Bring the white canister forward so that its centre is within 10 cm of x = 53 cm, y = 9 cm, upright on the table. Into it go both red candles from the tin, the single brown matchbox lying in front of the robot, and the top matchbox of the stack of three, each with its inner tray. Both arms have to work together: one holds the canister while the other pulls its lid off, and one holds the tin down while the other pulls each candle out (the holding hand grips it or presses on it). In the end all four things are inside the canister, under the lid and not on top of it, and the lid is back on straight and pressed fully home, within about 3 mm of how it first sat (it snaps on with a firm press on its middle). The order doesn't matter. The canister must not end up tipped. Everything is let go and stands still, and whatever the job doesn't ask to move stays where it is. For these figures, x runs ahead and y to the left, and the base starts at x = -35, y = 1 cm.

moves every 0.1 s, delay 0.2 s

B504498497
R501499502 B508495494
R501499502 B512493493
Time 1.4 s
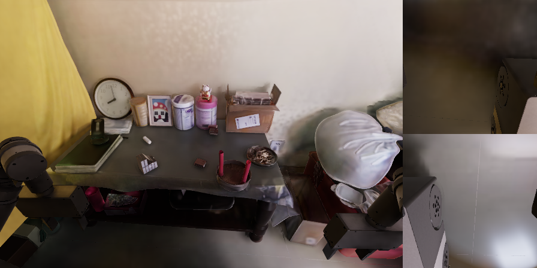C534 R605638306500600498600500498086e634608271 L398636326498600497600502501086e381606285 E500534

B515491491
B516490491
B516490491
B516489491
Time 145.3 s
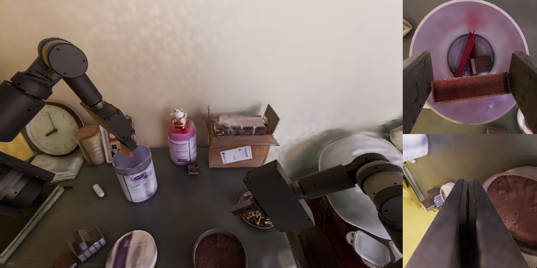C534 R521612318427567514558571460000e614610282 L439592365519595523577500436048e395560303 E500534

L502520503497500503500e507505501
L503564505490500508500e522518501
L500596502486500511500e533528500
L497579498489500510500e527524499
L498534498496500505500e512510499
L501506499
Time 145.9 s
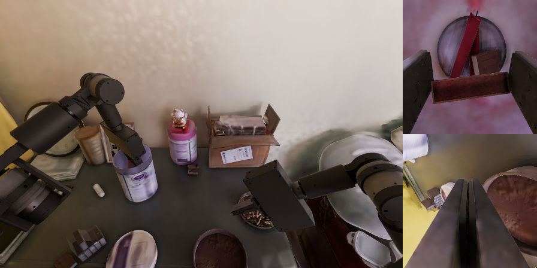C534 R521612318427567514558571460000e614610282 L439619366509599509576499435048e403566303 E500534

hold
hold
hold
L499500500500500500514
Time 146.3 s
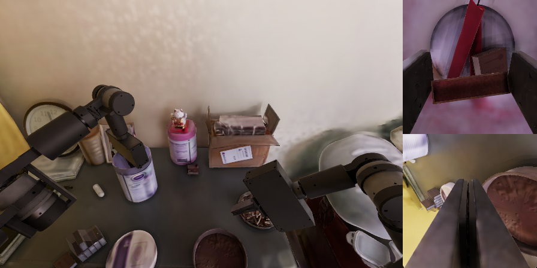C534 R521612318427567514558571460000e614610282 L439623366506599508576500435048e405568303 E500534

L500500500500500500510
hold
hold
hold
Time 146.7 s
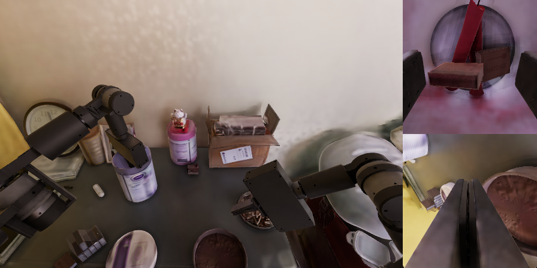C534 R521612318427567514558571460000e614610282 L439623366506599508576500435059e405568303 E500534

hold
hold
hold
hold
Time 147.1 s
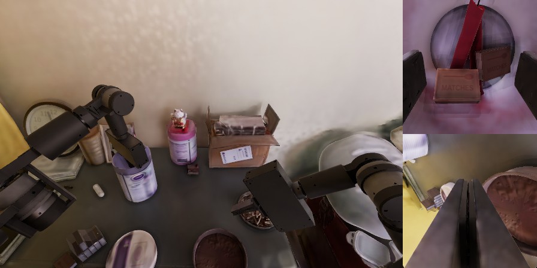C534 R521612318427567514558571460000e614610282 L439623366506599508576500435058e405568303 E500534

L500497500
L500495500
L500497500
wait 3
L502494500501501498500e498500500
